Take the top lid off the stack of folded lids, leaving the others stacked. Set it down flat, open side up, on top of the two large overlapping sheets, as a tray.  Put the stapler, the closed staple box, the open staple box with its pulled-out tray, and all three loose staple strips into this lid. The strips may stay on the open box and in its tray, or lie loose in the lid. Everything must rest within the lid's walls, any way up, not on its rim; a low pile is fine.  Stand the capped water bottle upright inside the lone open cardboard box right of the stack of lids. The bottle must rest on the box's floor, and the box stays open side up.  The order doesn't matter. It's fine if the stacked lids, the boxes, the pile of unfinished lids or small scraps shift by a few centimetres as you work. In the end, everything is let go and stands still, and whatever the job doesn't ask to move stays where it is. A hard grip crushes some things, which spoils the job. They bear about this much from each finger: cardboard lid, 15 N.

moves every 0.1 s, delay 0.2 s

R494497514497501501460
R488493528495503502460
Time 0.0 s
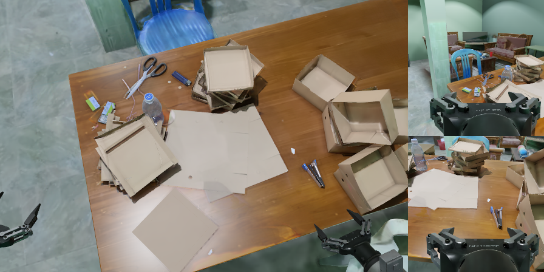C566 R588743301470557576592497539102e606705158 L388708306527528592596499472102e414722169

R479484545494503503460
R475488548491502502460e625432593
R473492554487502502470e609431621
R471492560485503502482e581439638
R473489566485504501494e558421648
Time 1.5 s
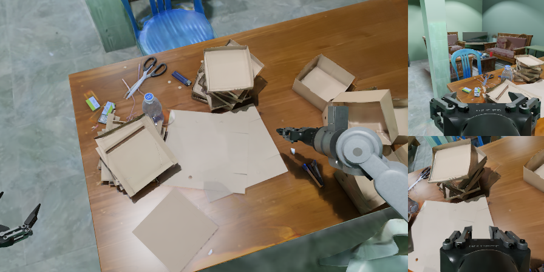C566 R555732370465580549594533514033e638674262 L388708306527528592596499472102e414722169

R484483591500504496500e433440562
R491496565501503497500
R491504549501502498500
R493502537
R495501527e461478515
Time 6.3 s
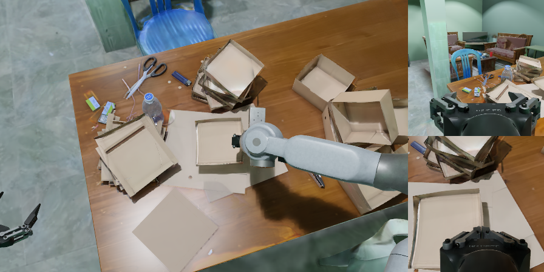C566 R530760359495592540600506497003e611655295 L388708306527528592596499472102e414722169

R499523491
R500517498
R499516500
R500510500
R500504499
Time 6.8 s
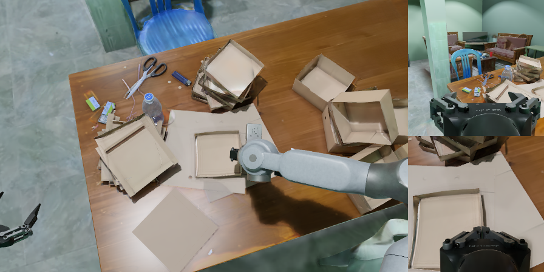C566 R529769356495592539600507497003e611663295 L388708306527528592596499472102e414722169

hold
hold
R499500500500500500530
R500499499500500500530
R500493497500500500522
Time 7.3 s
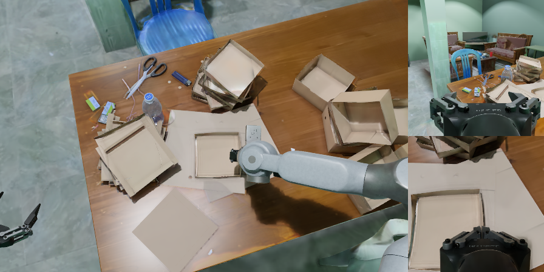C566 R529770356495592539600506497018e611663295 L388708306527528592596499472102e414722169

R500488495500500500507
R501479493
R502473490
R506471488500499499516
R510472487499497498516e519497489
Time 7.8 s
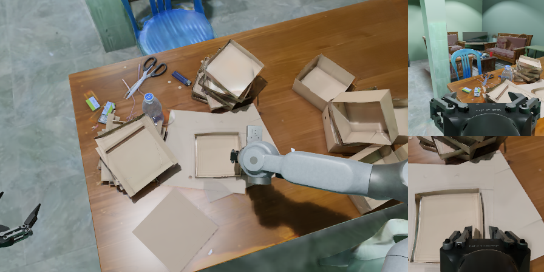C566 R530763353496592539600506497032e614661293 L388708306527528592596499472102e414722169

R525480487498494496512e527499483
R536487488498493495500
R552491487498491493500
R558491486498489492500
R562493485497489491500
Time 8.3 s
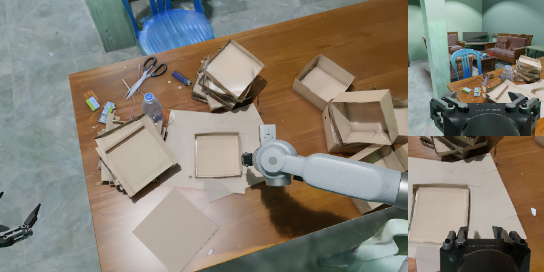C566 R544754346499594535600498509048e625657284 L388708306527528592596499472102e414722169

R560494485497488491500
R560494486497488491500
R561494485497489491500
R554497487498492493500
R553498490498493493500
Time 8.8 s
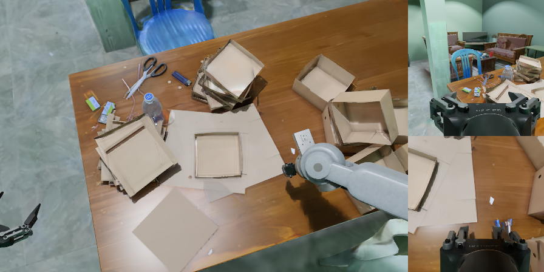C566 R576752337507595530593483533048e639647267 L388708306527528592596499472102e414722169

R540503494499496495500e498463488
R528507498
R513506499
R505502500e499497499
Re498495501
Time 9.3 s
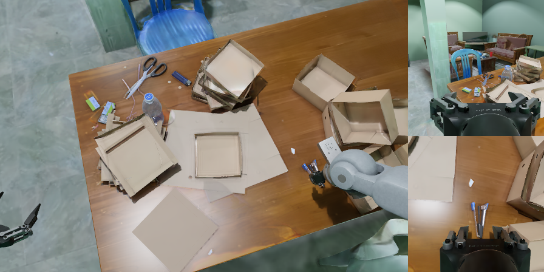C566 R591754334510595529590479538048e640633262 L388708306527528592596499472102e414722169

hold
hold
hold
R501510503
R502521506
R503525505
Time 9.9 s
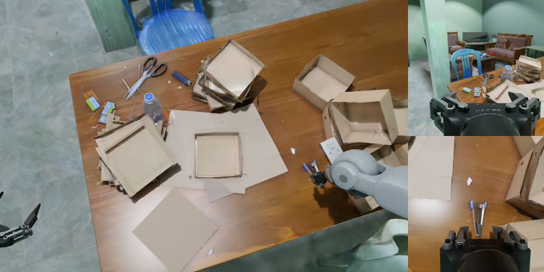C566 R591756335510595530590479538048e638632264 L388708306527528592596499472102e414722169

R503523505e482492520
R502520506e480488521
R506519505
R505518504
R504518503e486499515
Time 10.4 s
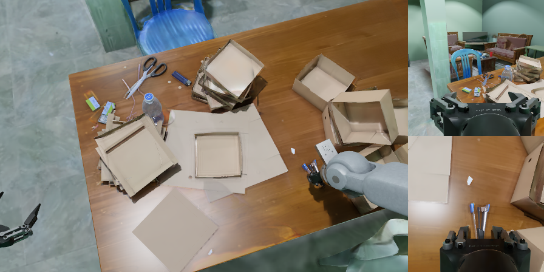C566 R591766338510595530590479538048e633632271 L388708306527528592596499472102e414722169

R502511503499500500460e488496511
R503504501499500499460
R502501500500500500463
R500501498500500500481
R500501498500500500482
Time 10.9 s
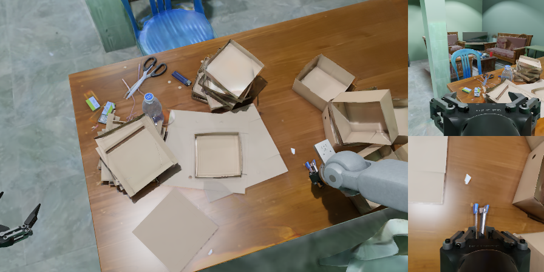C566 R592770339510595529590479538019e630632275 L388708306527528592596499472102e414722169

R500501498500500500482
R500501498500500500482
R500501498
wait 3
R498488499
R495476499
R484465506501501500490
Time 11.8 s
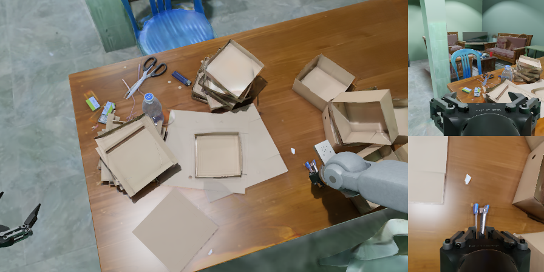C566 R592768337510595528590479538019e628629275 L388708306527528592596499472102e414722169

R477463509501502500490e482471503
R458474514502505500490e463475522
R447486518502508499500
R436496518501508499500
R434498520501509500500
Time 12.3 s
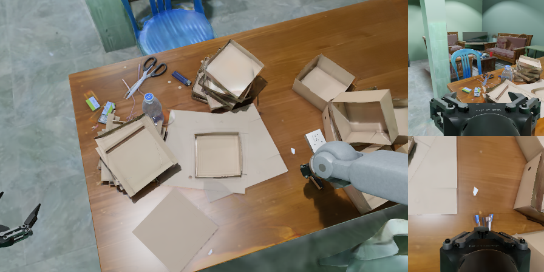C566 R574757342513595527594479527000e616623282 L388708306527528592596499472102e414722169

R432498520501510500500
R433497521502510500500e458526530
R432497521502510500500e463536527
R430500518501511502500
R437500517501509501500
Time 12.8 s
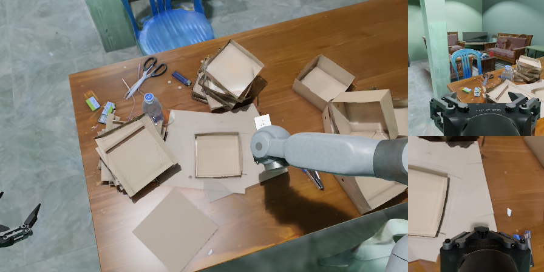C566 R546757349519595524597478510000e597631296 L388708306527528592596499472102e414722169

R446501513500509502500e476556515
R461507510500507502500e480544509
R472512508500504502500
R487517505
R494518504e497530501
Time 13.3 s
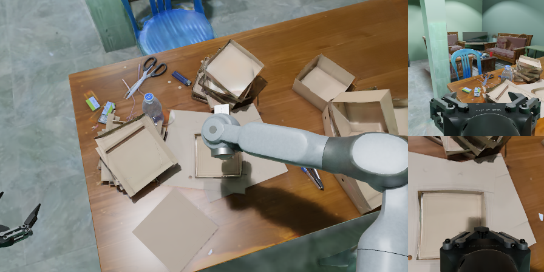C566 R523760355521595522598479499000e586653304 L388708306527528592596499472102e414722169

R498519502e503534499
R498520498
R499510501
R499501503
R498498503
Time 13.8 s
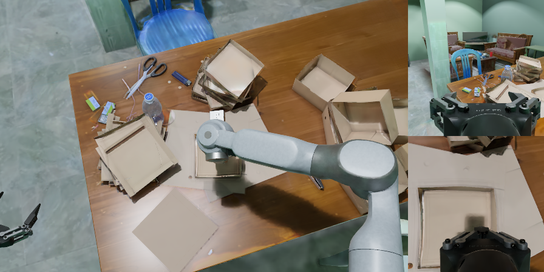C566 R522768356521595522598479498000e584663305 L388708306527528592596499472102e414722169

R498498503
R498498503
R498498502
hold
hold
hold
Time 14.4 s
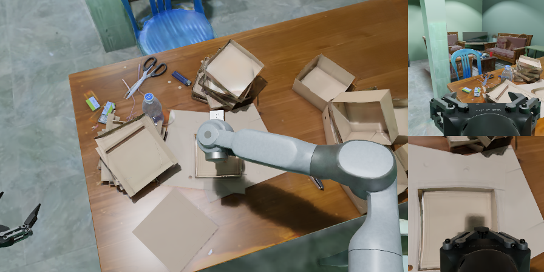C566 R522768356521595522598479498000e585662304 L388708306527528592596499472102e414722169

hold
R503487499
R506475498
R514467496500499500540
R521466492500498501540e533489493
R539478486500494502535e554493485
R551491482499490504516
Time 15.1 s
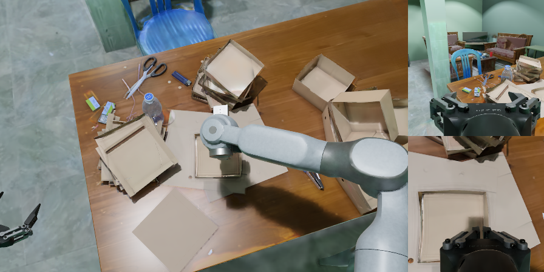C566 R527756355520595523598479499026e594658301 L388708306527528592596499472102e414722169

R562499477498488504505
R564499477498488504500
R564500475498488504500
R564500476499488504500
R565500475498488505500
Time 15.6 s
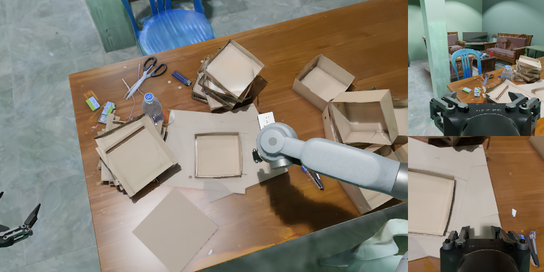C566 R559753344507596525597487523042e625649283 L388708306527528592596499472102e414722169

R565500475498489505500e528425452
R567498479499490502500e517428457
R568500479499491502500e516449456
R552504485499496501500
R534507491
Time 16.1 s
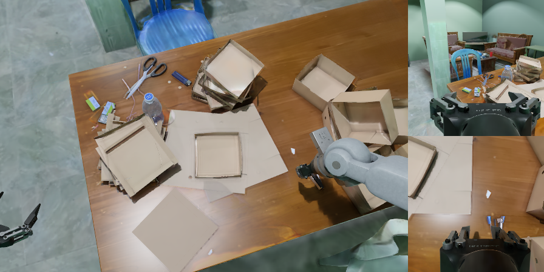C566 R584753335495597525591494540042e639635264 L388708306527528592596499472102e414722169

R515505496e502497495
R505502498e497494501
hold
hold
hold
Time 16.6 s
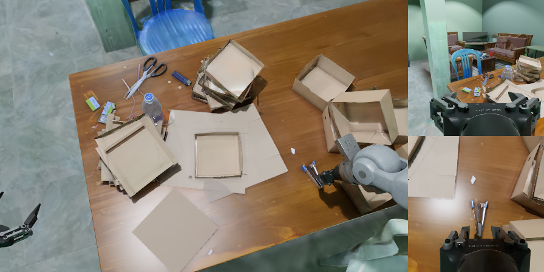C566 R592755333495597524591494540042e642630257 L388708306527528592596499472102e414722169

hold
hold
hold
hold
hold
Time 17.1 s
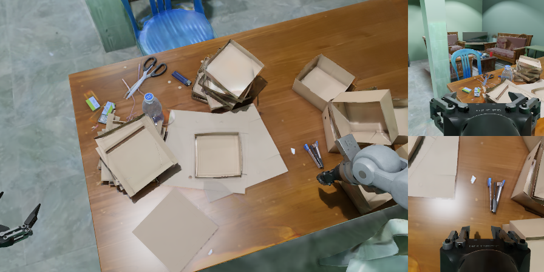C566 R592755333495597524591494540042e642630257 L388708306527528592596499472102e414722169

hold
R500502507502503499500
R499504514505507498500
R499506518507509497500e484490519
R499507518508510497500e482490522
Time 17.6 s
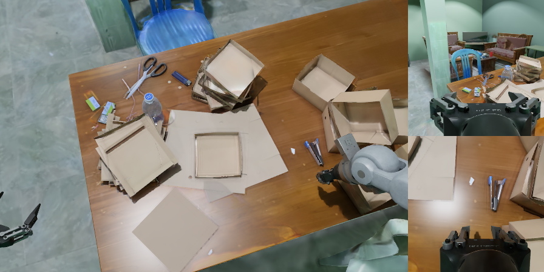C566 R592756336498596528593492535042e640629259 L388708306527528592596499472102e414722169

R501508518508510497500
R500509517507510497500
R499509519507510497500
R499509521508510497500
R501512518506508498500
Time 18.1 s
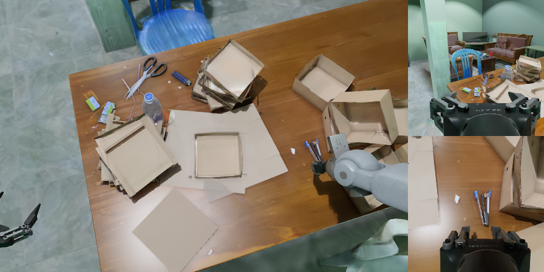C566 R592759347509591541598483514042e634629269 L388708306527528592596499472102e414722169

R501514514504505499500
R504514513503503499500
R504515511
R505515510
R505515511
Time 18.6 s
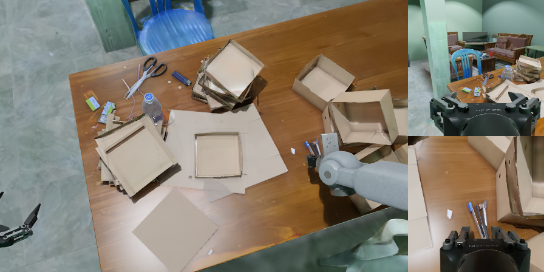C566 R593765354515587547598481504042e629633277 L388708306527528592596499472102e414722169

R505515510
R504514509e499514506
R502508505500501499460e501511502
R502503502500501500460
R501500501500500500469
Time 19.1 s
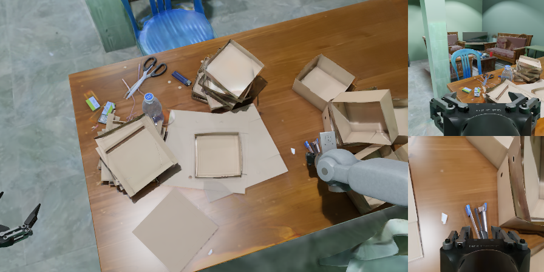C566 R595771358516587547598480504031e627638280 L388708306527528592596499472102e414722169

R502501500500500500481
R501501500500500500481
R501501500500500500481
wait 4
R496491496
R492481493
R487473493
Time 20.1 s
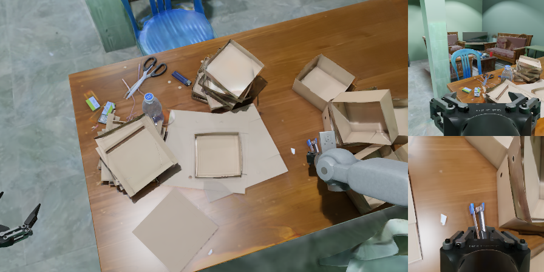C566 R595770357516587546598480504021e628637279 L388708306527528592596499472102e414722169

R485471493
R490482496
R495492500e504501496
R499498500e504504498
R498498501
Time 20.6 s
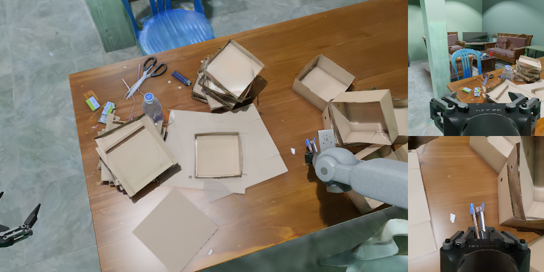C566 R591762355516587546598480504021e630634276 L388708306527528592596499472102e414722169

R498498501
R499498501
R499498501
R499498501
hold
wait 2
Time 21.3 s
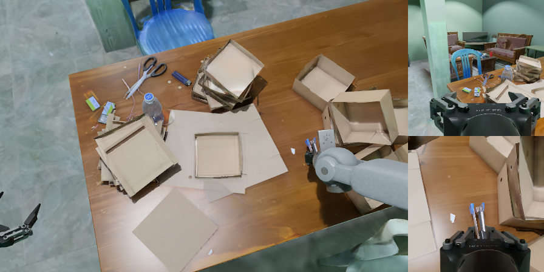C566 R591761355516587547598480504021e629634277 L388708306527528592596499472102e414722169

hold
R483496498
R466492496
R447492495500501500490
R441493495500502500490
R434497498499503501490e466516531
R434500500499505500490e463524531
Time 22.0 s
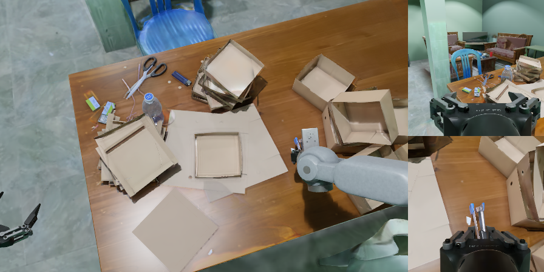C566 R574758354518587547598480500021e620635284 L388708306527528592596499472102e414722169

R434503501500507501490
R434502501500507501490
R437502502500506500490e454529524
R438501504500506500490e455534520
R447505501499506502490
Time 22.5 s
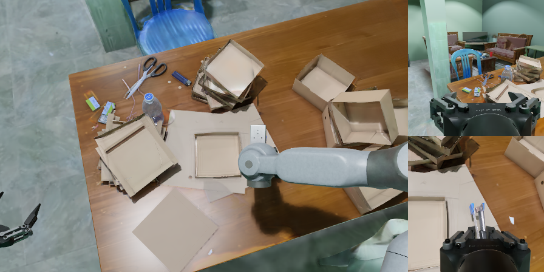C566 R542757356524586545597479489021e599643299 L388708306527528592596499472102e414722169

R455505502500505501490
R472510502500504500490
R481516500e485527503
R493520500e496529501
R496524497
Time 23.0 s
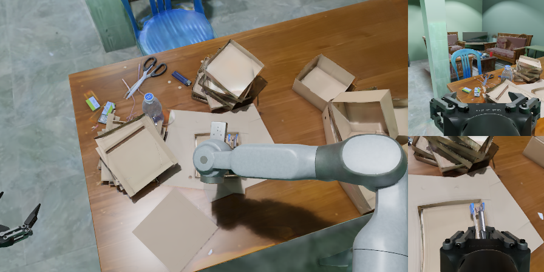C566 R523760358526586543596480482020e583654305 L388708306527528592596499472102e414722169

R500521499
R500520499
R501513499
R500506499e501509499
Re502506499
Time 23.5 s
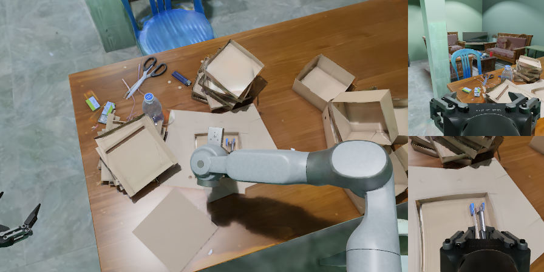C566 R522769357526587542596480482020e582662305 L388708306527528592596499472102e414722169

R501502499
R502501500
R501501500
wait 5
R500499499500500500519
R499498499500500500519
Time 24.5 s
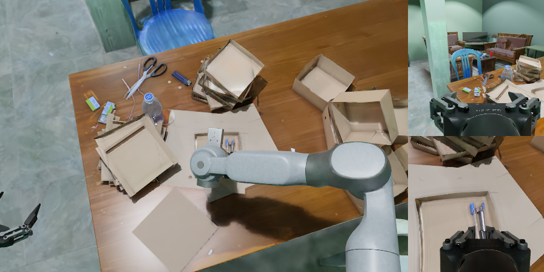C566 R522769357526587542596480482021e582663305 L388708306527528592596499472102e414722169

R497492496500500500516
R496486493500500500505
R492477490
R490472488
R483469493502495502523
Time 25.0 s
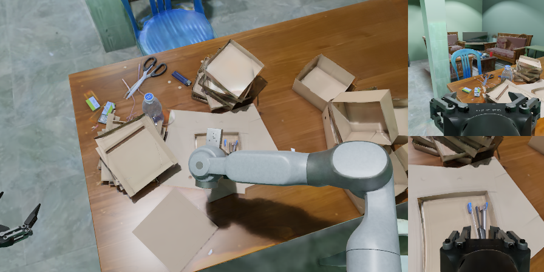C566 R521764354527587541596479481037e582661305 L388708306527528592596499472102e414722169

R477469498503492503523
R467467508505486505517
R458466517507480507505
R454464521508477508500
R452462522508476508500
